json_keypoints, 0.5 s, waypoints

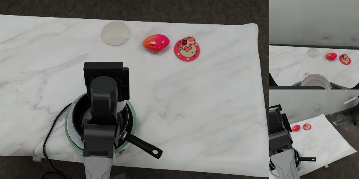R 262 -96 395, 87 -28 -41, -30 -95 1, 60. Camera -141 -40 1257, 38 -12 -92, -31 -95 0
{"arm": {"points": [157.5, -63.0, 444.9, 273.5, -58.1, 395.0, 249.7, -134.0, 395.6]}}

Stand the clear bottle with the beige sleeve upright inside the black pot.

{"arm": {"points": [157.1, -35.0, 385.5, 265.0, -37.3, 329.4, 257.0, -75.7, 329.4]}}
